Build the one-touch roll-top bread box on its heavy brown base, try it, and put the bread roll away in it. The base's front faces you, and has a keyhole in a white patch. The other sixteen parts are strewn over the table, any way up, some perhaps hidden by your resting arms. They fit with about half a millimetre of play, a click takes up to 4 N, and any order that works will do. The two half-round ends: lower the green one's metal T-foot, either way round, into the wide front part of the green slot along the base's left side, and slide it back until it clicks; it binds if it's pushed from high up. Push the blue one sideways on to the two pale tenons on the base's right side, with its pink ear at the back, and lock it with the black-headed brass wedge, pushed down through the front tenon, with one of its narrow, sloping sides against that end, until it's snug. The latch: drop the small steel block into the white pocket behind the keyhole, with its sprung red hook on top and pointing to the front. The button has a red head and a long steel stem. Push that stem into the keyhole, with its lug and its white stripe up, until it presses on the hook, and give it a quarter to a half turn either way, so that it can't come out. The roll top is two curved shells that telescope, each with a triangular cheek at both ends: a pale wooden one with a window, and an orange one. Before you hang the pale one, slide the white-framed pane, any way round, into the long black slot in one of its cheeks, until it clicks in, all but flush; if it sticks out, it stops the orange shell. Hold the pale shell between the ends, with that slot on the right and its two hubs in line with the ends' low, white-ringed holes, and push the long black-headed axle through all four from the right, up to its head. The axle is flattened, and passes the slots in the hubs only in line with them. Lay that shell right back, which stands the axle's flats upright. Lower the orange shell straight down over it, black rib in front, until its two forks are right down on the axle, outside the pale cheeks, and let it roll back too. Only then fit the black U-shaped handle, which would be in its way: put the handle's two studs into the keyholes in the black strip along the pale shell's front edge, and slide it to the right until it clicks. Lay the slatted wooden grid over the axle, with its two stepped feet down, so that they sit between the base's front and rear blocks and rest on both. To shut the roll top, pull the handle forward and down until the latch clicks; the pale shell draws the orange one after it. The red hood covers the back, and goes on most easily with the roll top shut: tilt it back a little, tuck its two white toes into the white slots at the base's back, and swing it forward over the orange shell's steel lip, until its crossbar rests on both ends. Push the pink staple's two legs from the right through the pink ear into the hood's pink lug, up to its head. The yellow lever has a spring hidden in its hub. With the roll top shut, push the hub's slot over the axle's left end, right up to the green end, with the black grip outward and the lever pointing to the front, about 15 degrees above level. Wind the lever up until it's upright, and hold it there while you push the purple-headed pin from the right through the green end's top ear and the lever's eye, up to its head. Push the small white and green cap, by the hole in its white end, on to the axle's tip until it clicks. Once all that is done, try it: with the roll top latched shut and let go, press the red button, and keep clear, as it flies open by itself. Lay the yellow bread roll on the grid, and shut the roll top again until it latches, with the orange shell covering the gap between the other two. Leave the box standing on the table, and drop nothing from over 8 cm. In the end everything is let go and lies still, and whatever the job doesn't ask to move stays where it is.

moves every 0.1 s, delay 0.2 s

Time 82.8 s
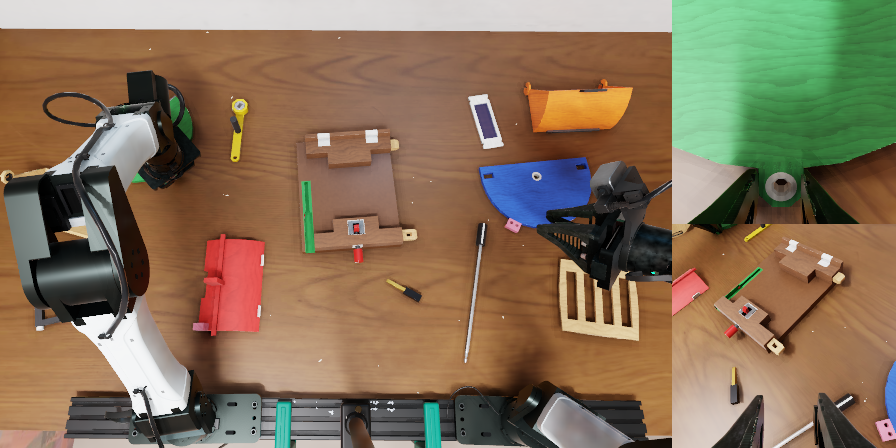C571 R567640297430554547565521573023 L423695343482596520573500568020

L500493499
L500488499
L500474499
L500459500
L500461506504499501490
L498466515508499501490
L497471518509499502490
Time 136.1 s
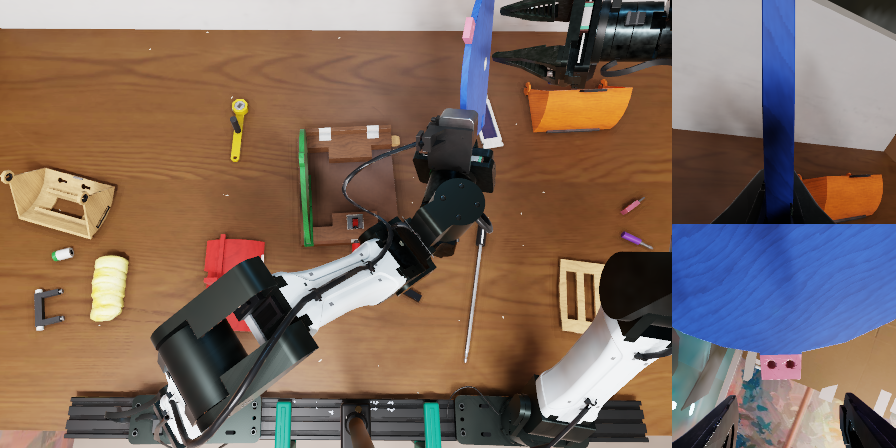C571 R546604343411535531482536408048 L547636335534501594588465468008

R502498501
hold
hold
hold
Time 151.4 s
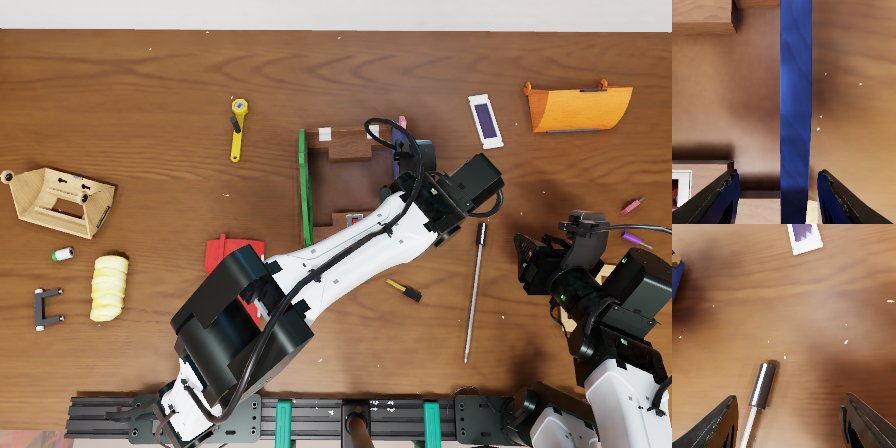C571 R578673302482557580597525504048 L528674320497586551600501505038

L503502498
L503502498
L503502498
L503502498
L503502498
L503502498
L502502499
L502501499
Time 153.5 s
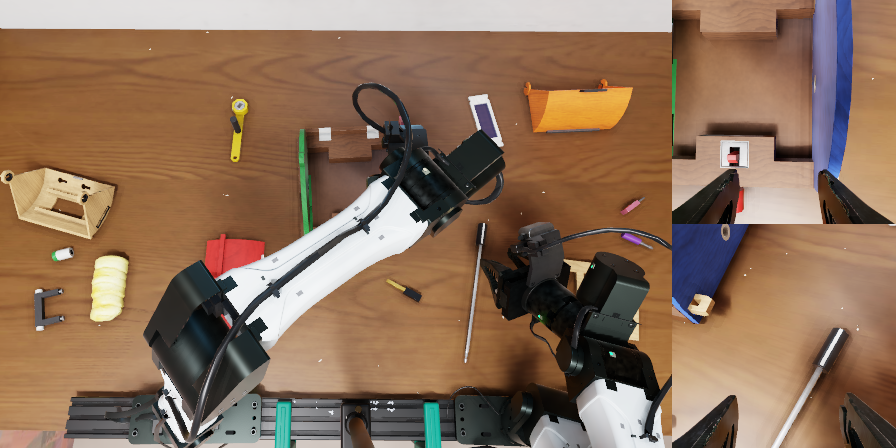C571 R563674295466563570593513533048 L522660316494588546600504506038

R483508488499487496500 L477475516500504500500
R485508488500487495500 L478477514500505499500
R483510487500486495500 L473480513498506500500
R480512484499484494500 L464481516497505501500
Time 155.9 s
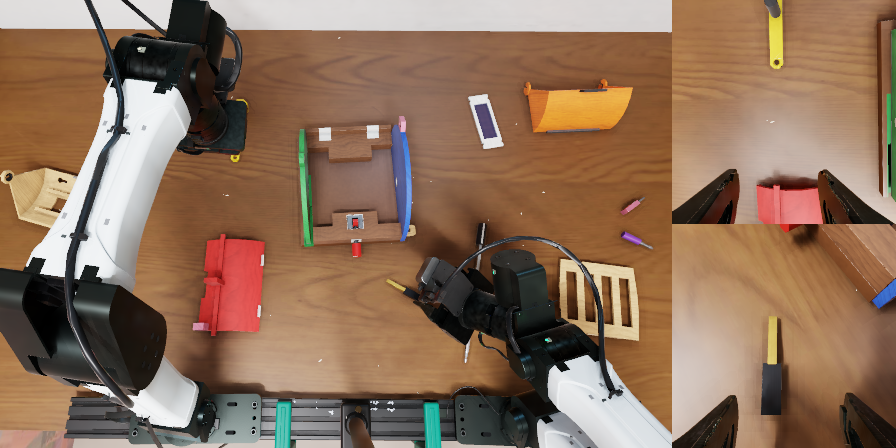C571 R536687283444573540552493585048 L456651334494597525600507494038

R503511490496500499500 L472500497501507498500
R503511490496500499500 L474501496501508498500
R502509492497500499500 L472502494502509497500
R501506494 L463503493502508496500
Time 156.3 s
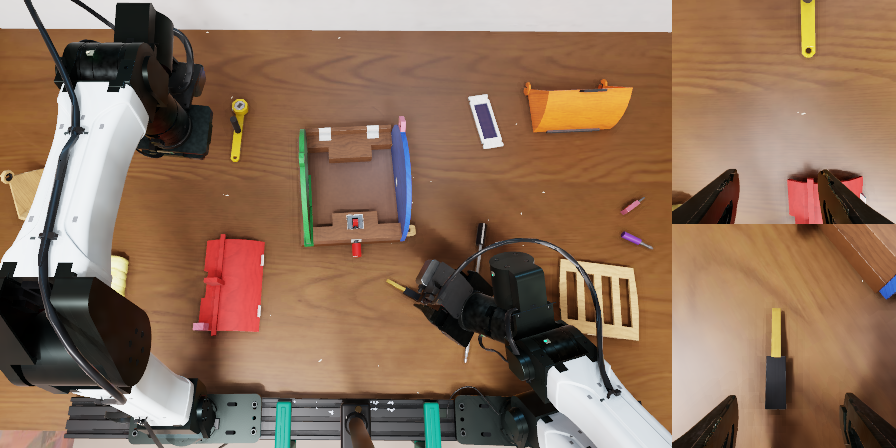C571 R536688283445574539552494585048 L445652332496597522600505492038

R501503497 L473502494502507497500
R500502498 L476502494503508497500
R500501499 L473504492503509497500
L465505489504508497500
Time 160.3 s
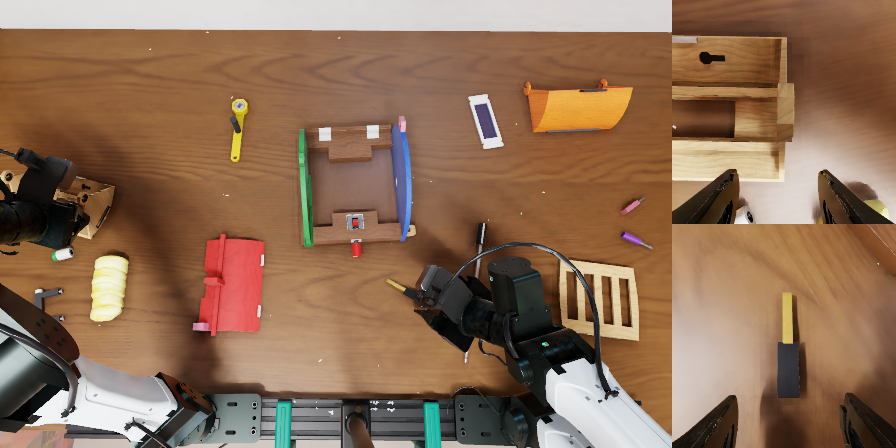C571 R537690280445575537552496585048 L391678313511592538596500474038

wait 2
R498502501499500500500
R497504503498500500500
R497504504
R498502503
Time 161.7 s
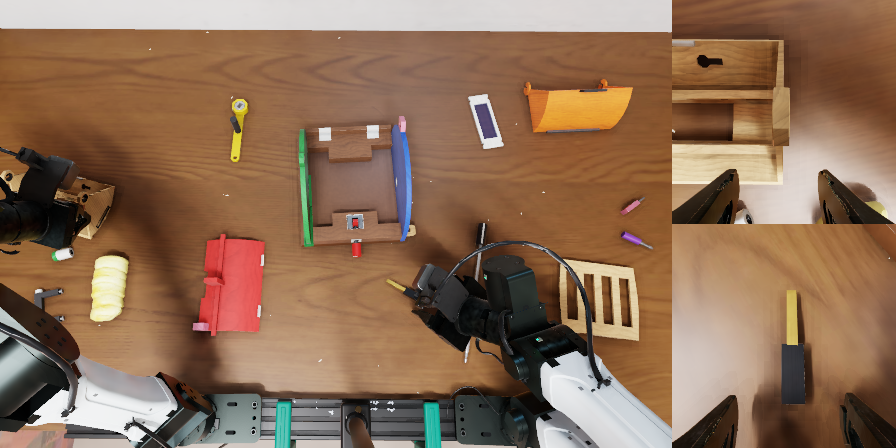C571 R536692280445576535552498586048 L392678314511592538596500473038

R499498502
R500498502
R500498502
R499498502
R499498502
R499498502
R500498502
hold
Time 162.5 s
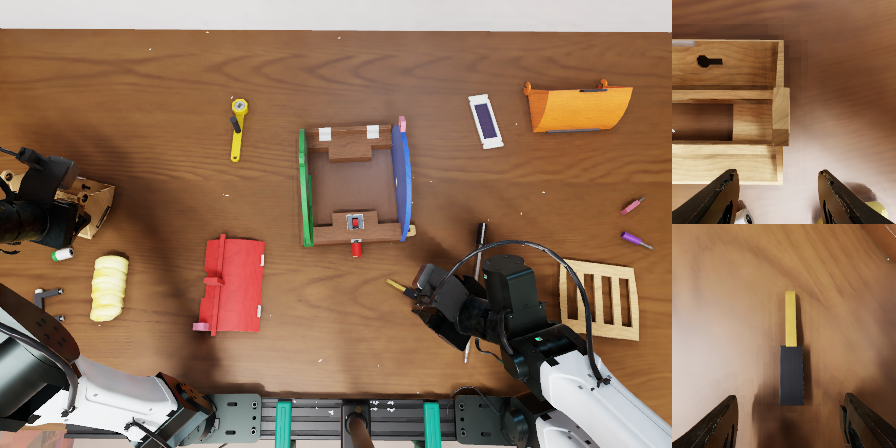C571 R536692281445576535552498585048 L392678314511592538596500473038

hold
hold
R498502500
R496504501
R496506502
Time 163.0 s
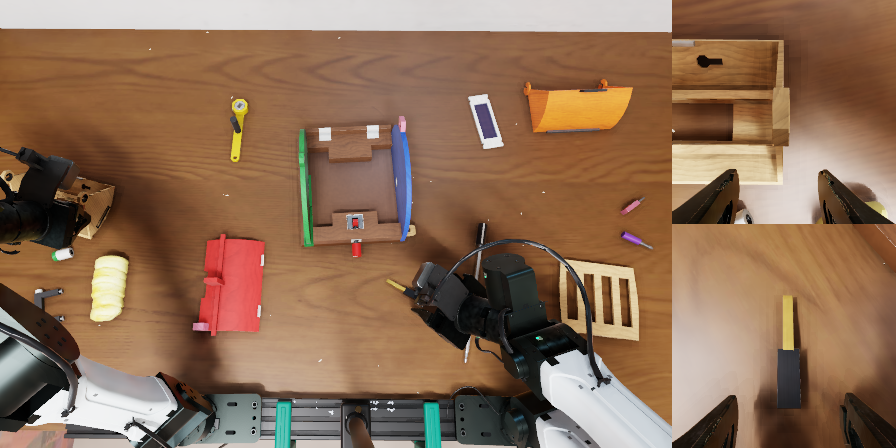C571 R536691281445576536552497585048 L392678314511592538596500473038

R497508501
R497509500
R497510500
R499509498
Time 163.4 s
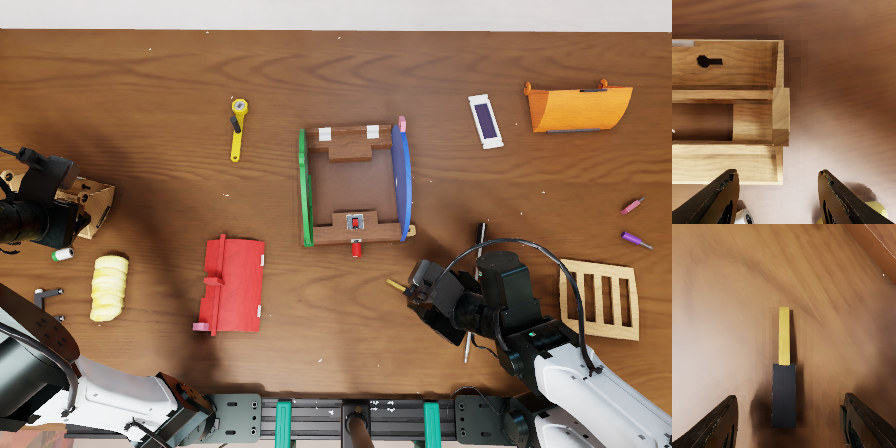C571 R534692283445575536551496586048 L392678314511592538596500473038

R501508496497501499500
R502505496
R502504496
R501504496
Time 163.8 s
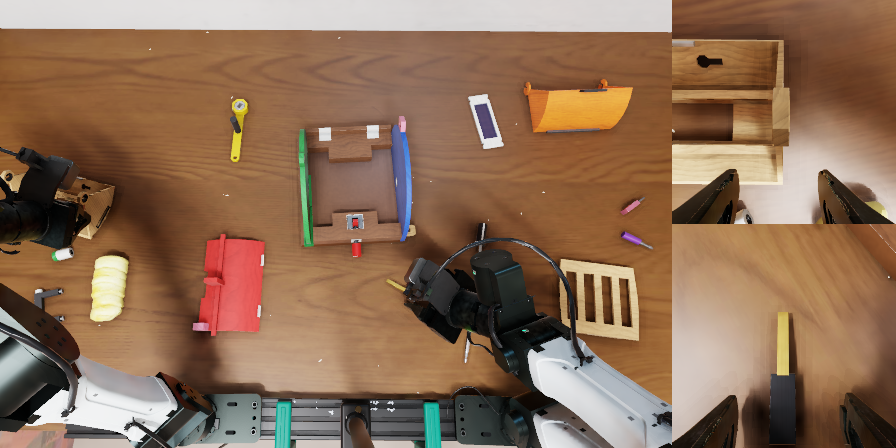C571 R533694284445575536551497586048 L392678314511592538596500473038

R501504496
R502504496
R502503496
R502503497
R502503497
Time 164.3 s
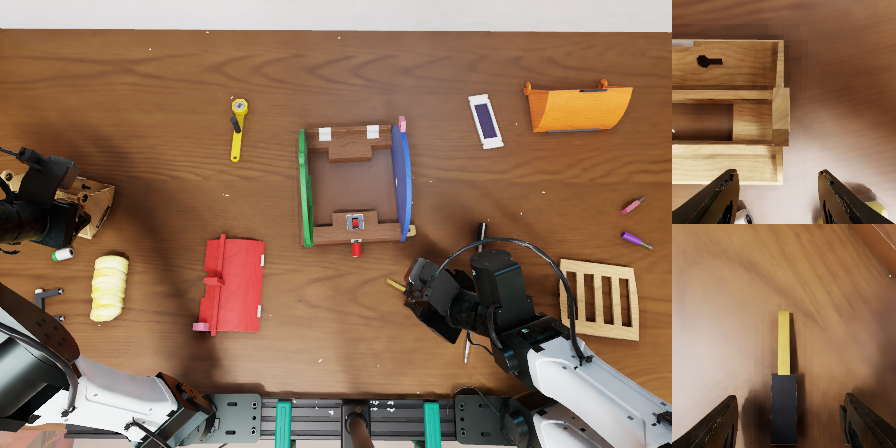C571 R533694284445575536552497586048 L392678314511592538596500473038

R501503497
R501503497
R501502498
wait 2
R500500500500500500460
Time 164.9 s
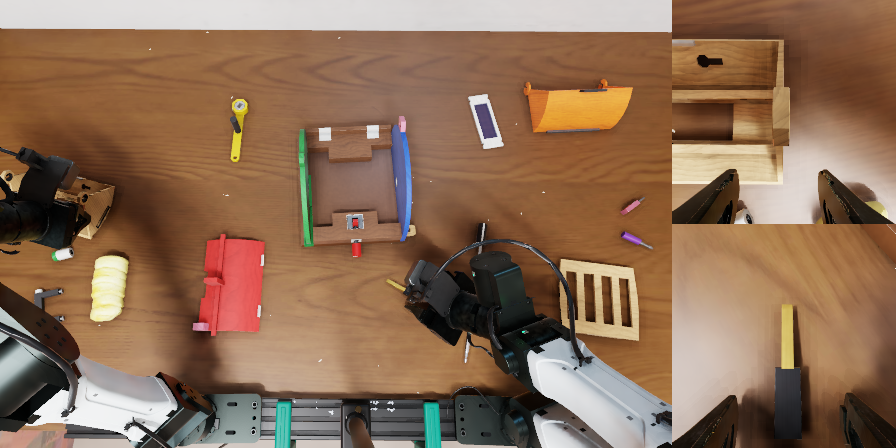C571 R533694283445576535552497586048 L392678314511592538596500473038

R500500500500500500460
R500500500500500500474
R500500500500500500489
R500500500500500500490
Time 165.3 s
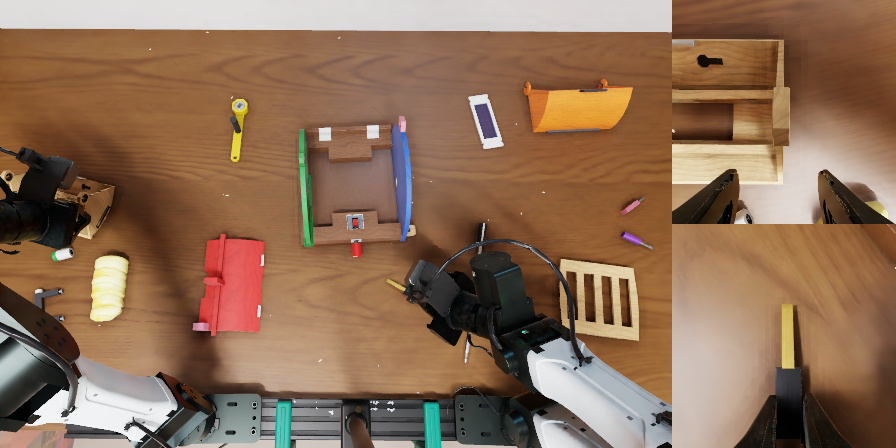C571 R533694283445576535552497586011 L392678314511592538596500473038

R500500500500500500490
R500494500
R500489500
R500474501
R498461506
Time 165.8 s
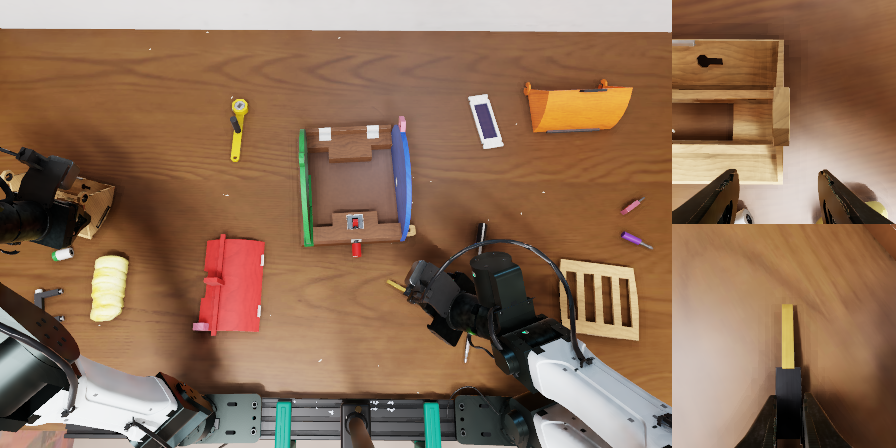C571 R534694283445576535552498586011 L392678314511592538596500473038

R495463513506500502490
R493471517508500503490
R496484511504500501490
R497488508
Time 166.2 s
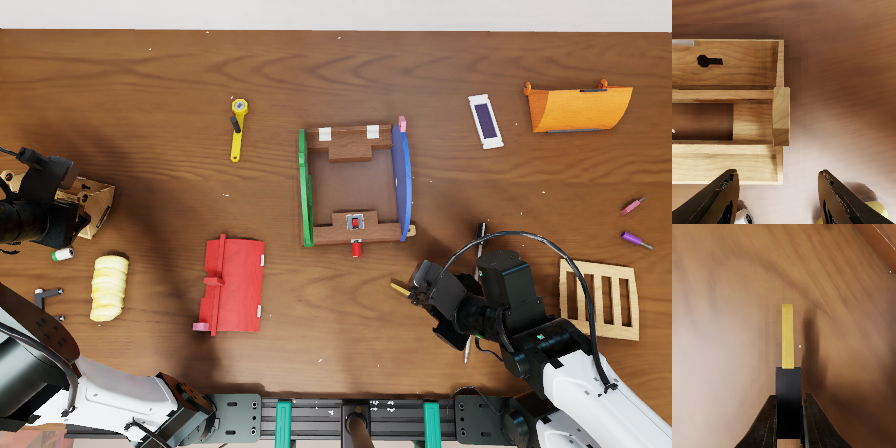C571 R534688280446578532552500586011 L392678314511592538596500473038

R497487510504500501490
R496487510504500502490
R497490507503500502490
R498493504
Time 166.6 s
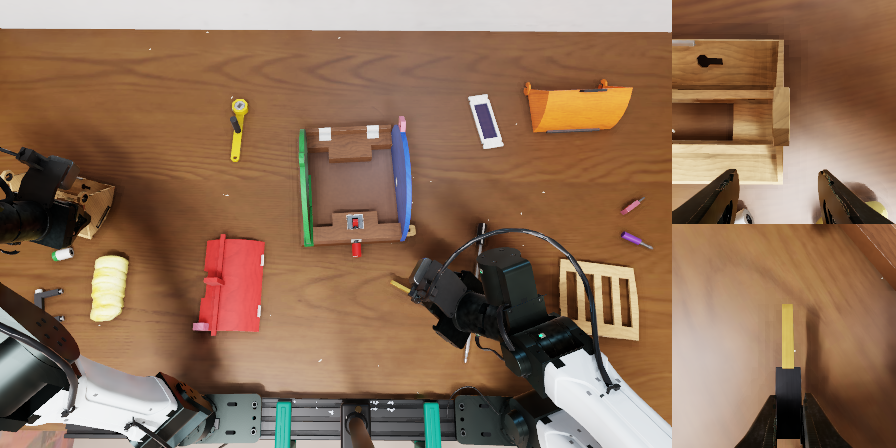C571 R534687281446577534552499585011 L392678314511592538596500473038

R498496502
R498498501
hold
hold
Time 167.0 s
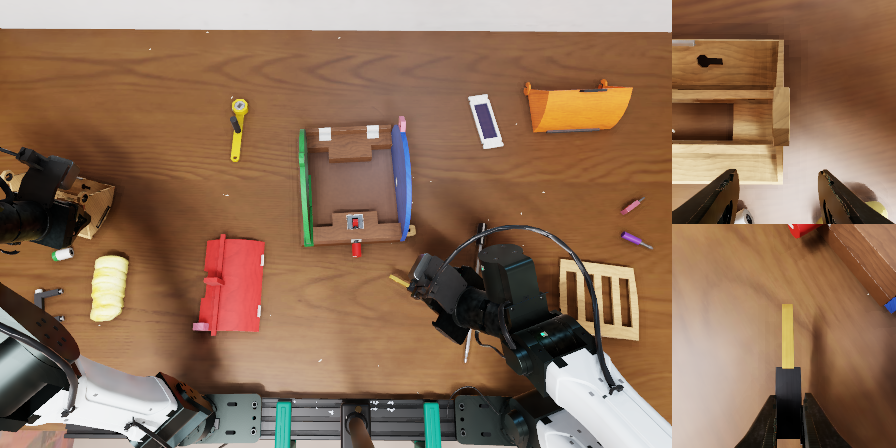C571 R534685283446576535552497585011 L392678314511592538596500473038

R503490500495503499490
R507480501491507498490
R507475505489512500490
R507477510488516502490
R507485508485519502490
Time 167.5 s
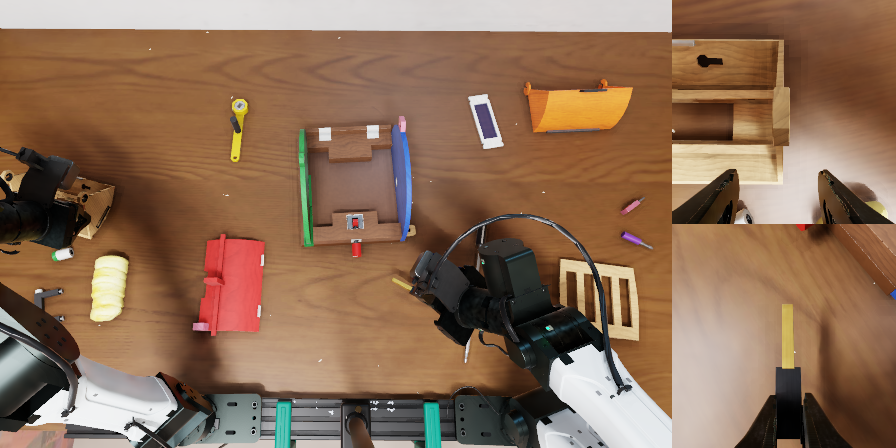C571 R534681281448580530554504584011 L392678314511592538596500473038

R506490507483520503490
R506493506482521503490
R505493507482522503490
R504494507482522504490
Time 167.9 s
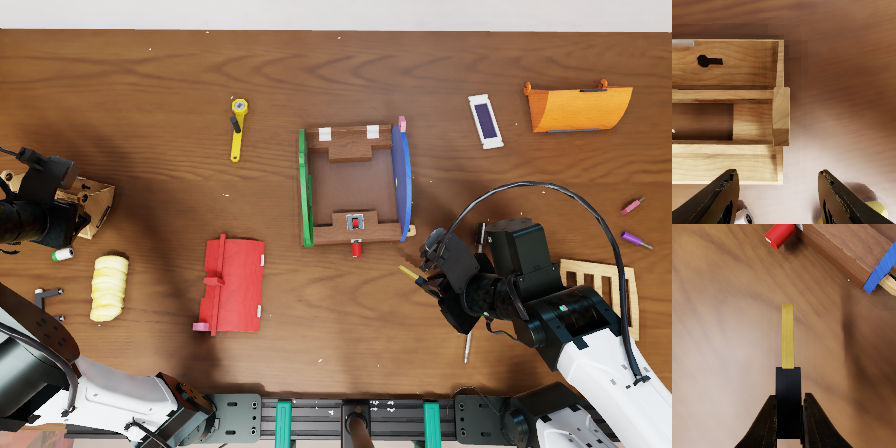C571 R536675284451583526567517572011 L392678314511592538596500473038

R504495508482522504490
R503496507481522504490
R502496507481522504490
R501496507482522505490
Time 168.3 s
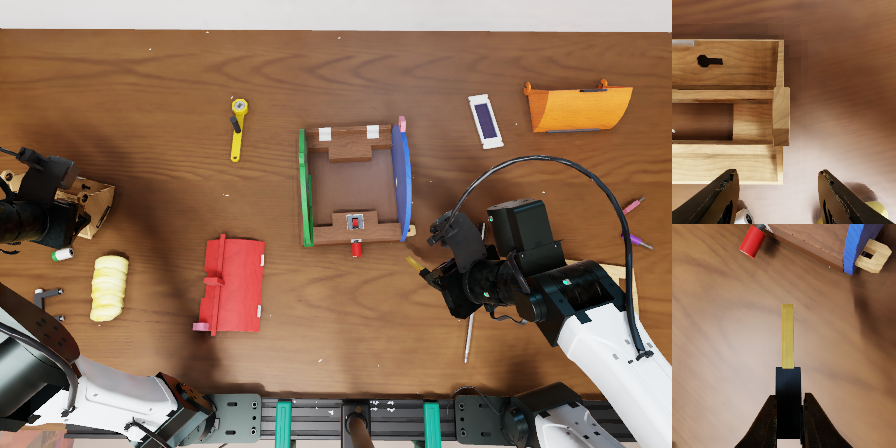C571 R537672286453586521580531551011 L392678314511592538596500473038

R501496507482522505490
R500497507481522505490
R500498508481522505490
R500499508482522505490
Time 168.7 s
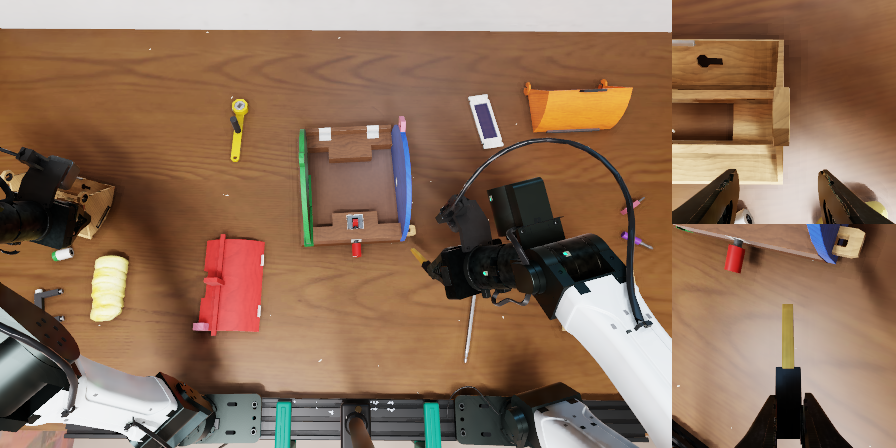C571 R537670288454587516587540530011 L392678314511592538596500473038

R500499507482522504490
R500500507481522504490
R500500508481522504490
R500501509481522504490
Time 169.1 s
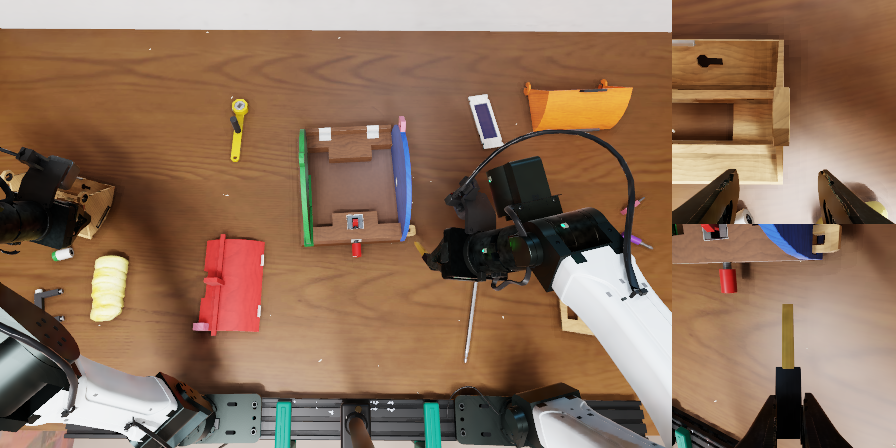C571 R537668291453588510588547499011 L392678314511592538596500473038

R500501509481522504490
R500502509481522504490
R500503508481522504490
R500503508481522504490
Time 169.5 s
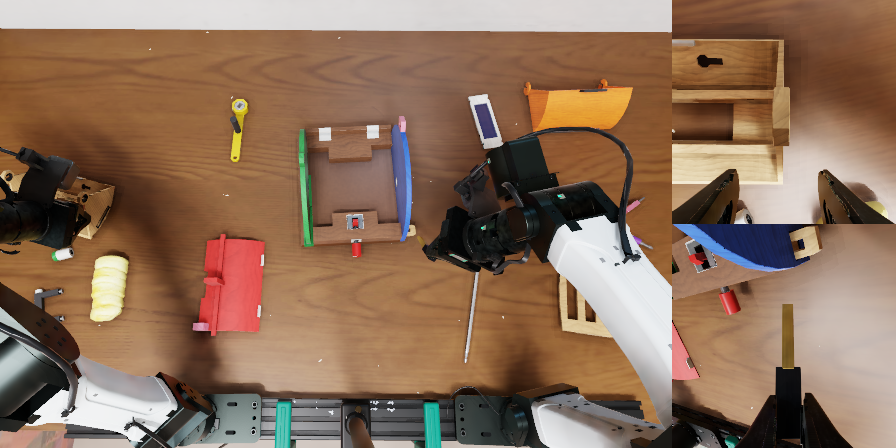C571 R536668295452588504584547472011 L392678314511592538596500473038

R500503508481522504490
R500504509481522503490
R500505509481522503490
R499505509480522504490
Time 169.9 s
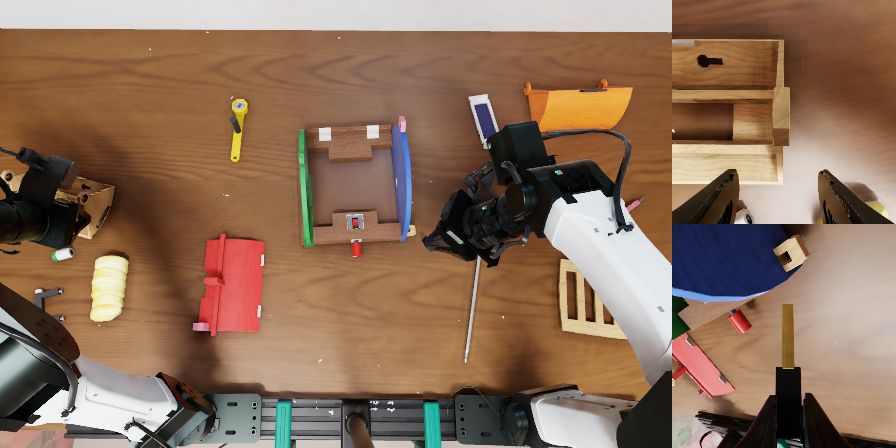C571 R536668299449586500573543447011 L392678314511592538596500473038

R500506509480522504490
R500506509480522504490
R499506509480522504490
R499506509480522505490
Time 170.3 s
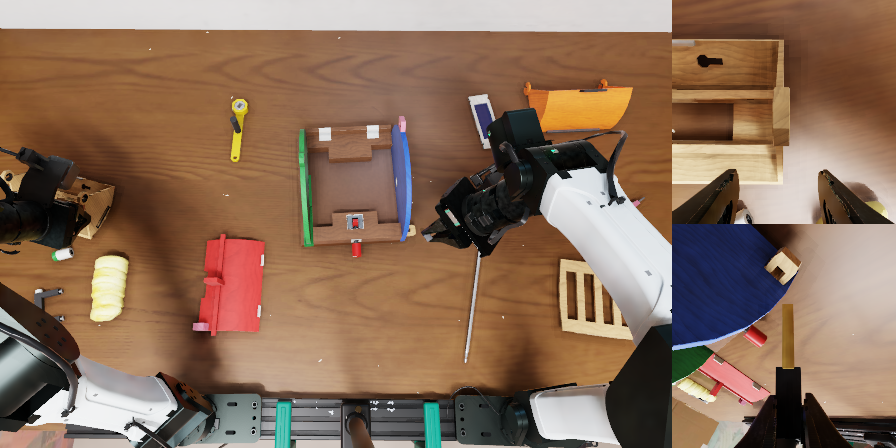C571 R536669302446584496558534426011 L392678314511592538596500473038

R499506509479522505490
R499506508479522506490
R499506509479522507490
R498505509480521508490
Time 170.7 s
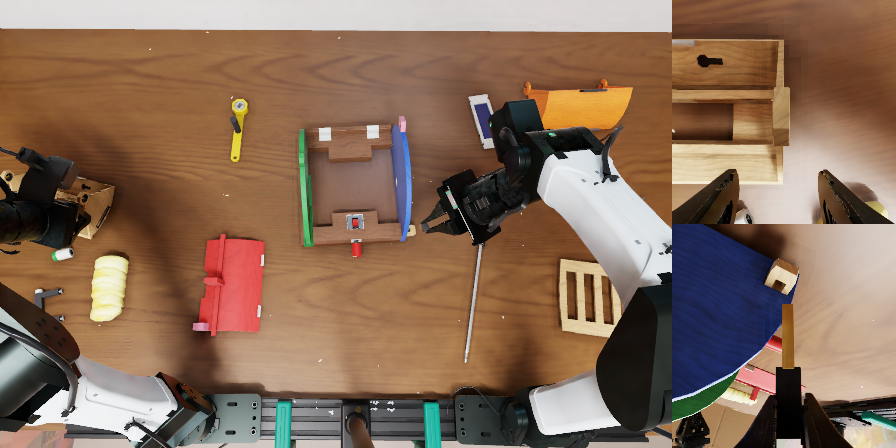C571 R535670306442581494539522411011 L392678314511592538596500473038

R498504509481520509490
R498503505486515508490
R497501504488513510490
R497499504490512512490
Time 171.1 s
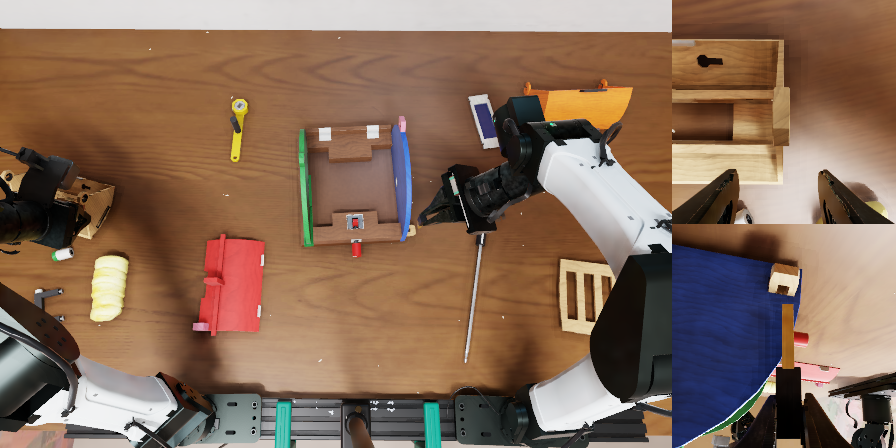C571 R535670309435575492519507402011 L392678314511592538596500473038

R497504502492509510490
R497509498494506508490
R498514494494503506490
R500515491493502504490
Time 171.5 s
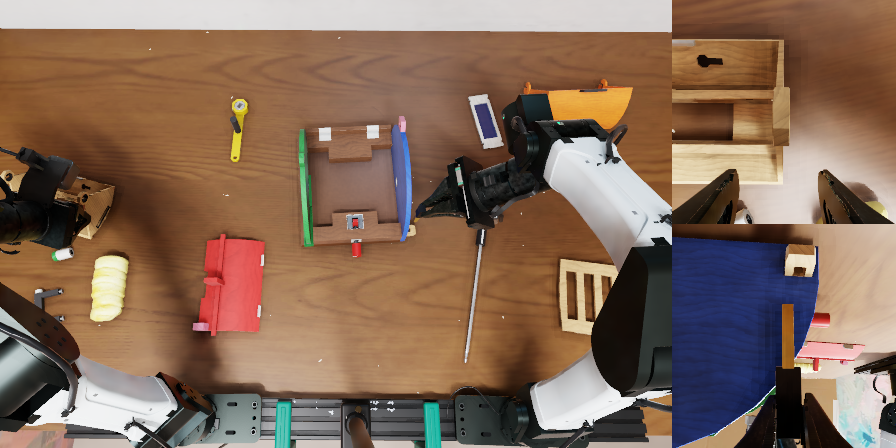C571 R534669312428569496509504400011 L392678314511592538596500473038

R501514491493501503490
R501512491494501502490
R502512492495501501490
R502511492495501501490
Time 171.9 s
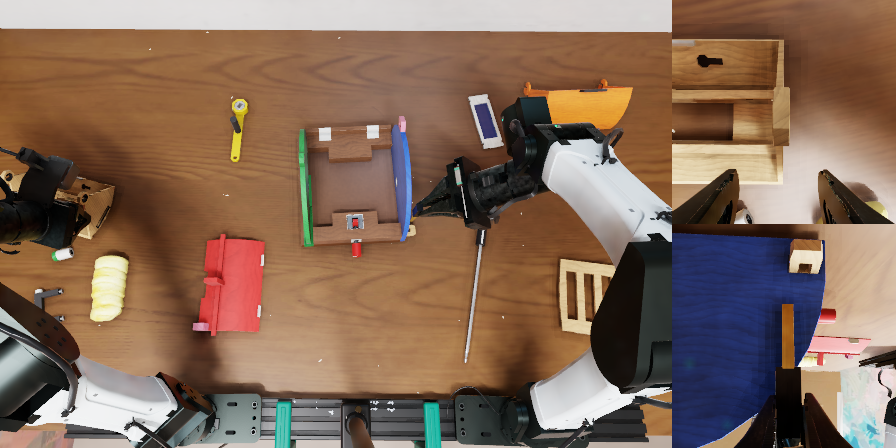C571 R533669313425566497507503400011 L392678314511592538596500473038

R502511491495501501490
R502509493496501501490
R501506496
R500502499
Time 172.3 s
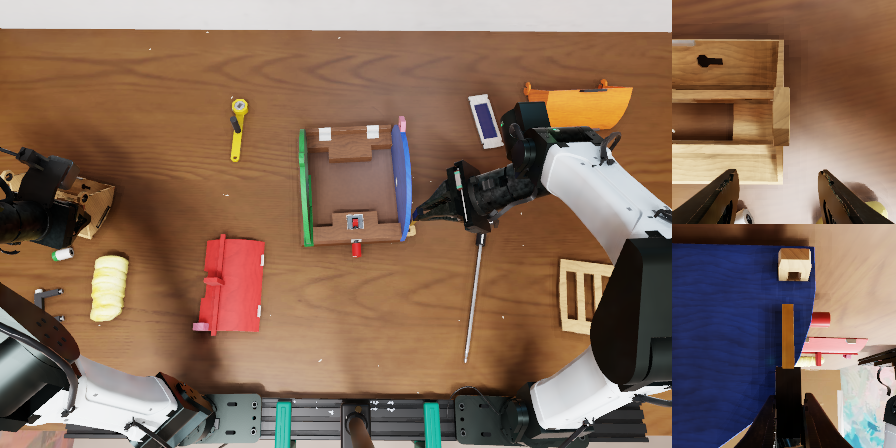C571 R533671312425566496506501400012 L392678314511592538596500473038

hold
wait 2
R498502500
R496503500
R496505499
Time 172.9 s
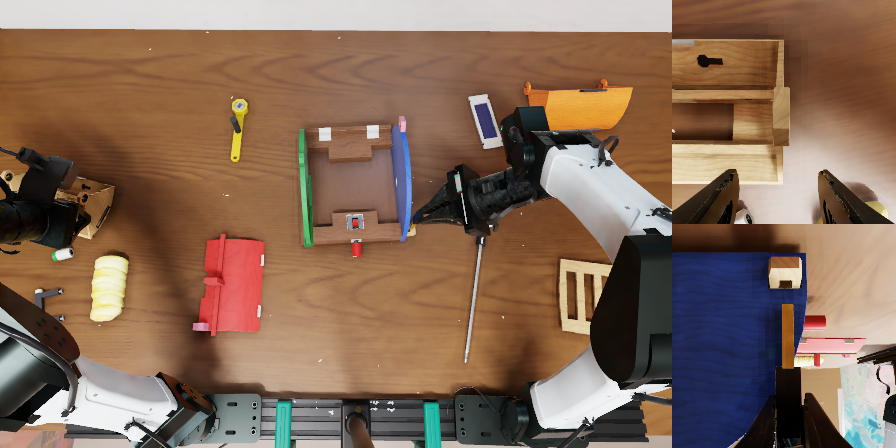C571 R534672311424565495506499400012 L392678314511592538596500473038

R496507498
R496509498
R497507498
R497503498
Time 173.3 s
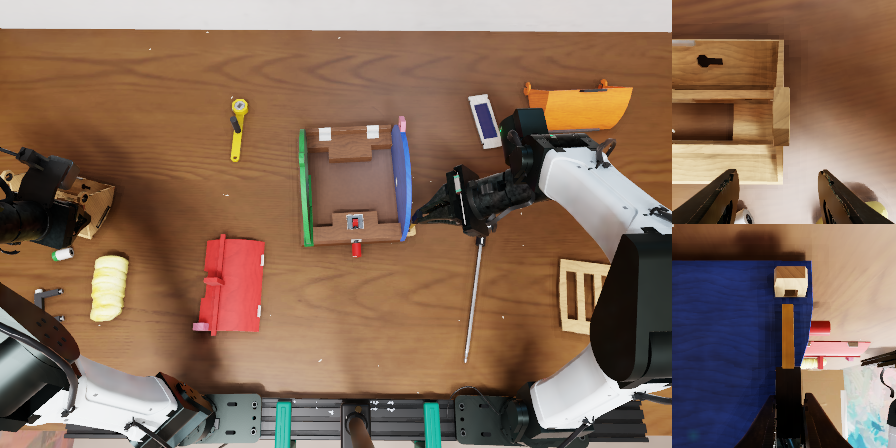C571 R534673311424565497504500400012 L392678314511592538596500473038

R497501499
R497500499
R497500499
R497500499
R497500499
R498500499
R499500500
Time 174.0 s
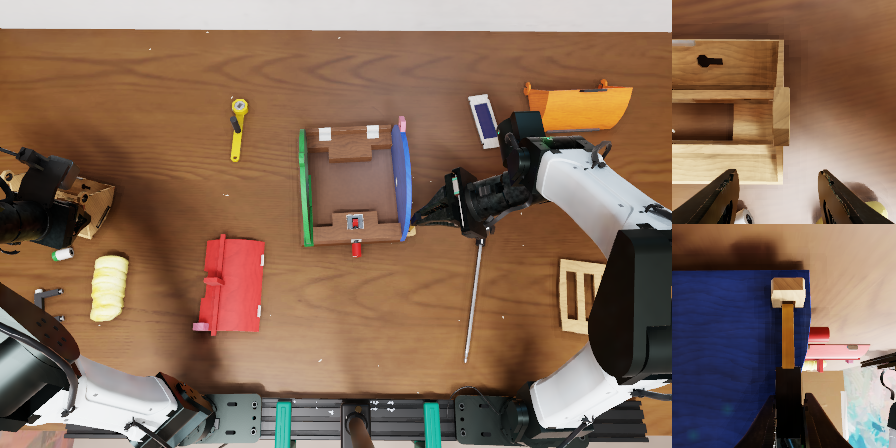C571 R533675311424565496505499400012 L392678314511592538596500473038

hold
R500502500
R500504501
R500506500
R500507499
R501506499
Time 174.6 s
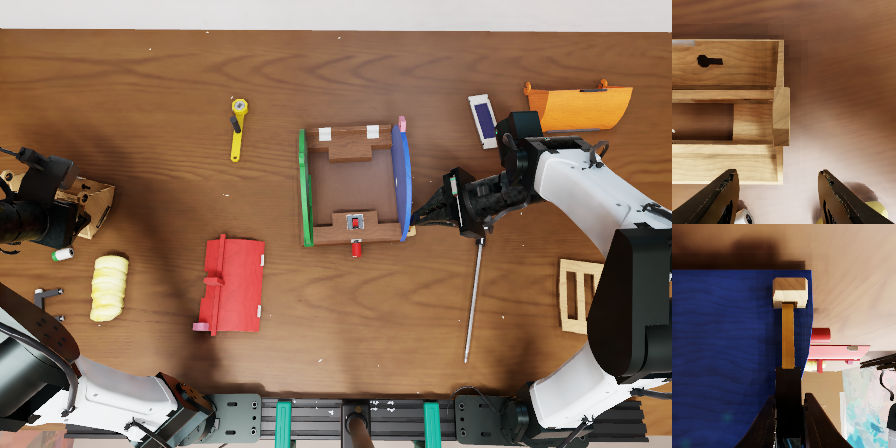C571 R533676311424565496505500400012 L392678314511592538596500473038

R501505500
R501503500
R501502500
hold
